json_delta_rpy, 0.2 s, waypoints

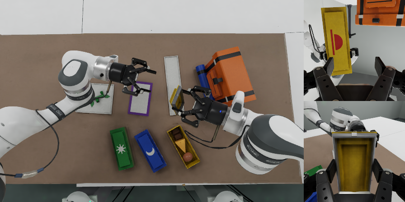R 528 -97 284, 38 89 -27, 91 -41 -7, 68. L 601 -8 251, -28 -96 2, 96 -28 -1, 74. Camera 450 -11 870, 12 1 -99, -1 -100 -1

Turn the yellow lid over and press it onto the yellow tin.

{"right": {"position": {"x": 35.3, "y": 34.7, "z": 10.0}, "rotation": {"roll": 10.1, "pitch": -6.1, "yaw": 4.5}, "grip": 0.33}, "left": {"position": {"x": -2.1, "y": 0.2, "z": 1.0}, "rotation": {"roll": 1.1, "pitch": -1.0, "yaw": -0.2}, "grip": 0.85}}
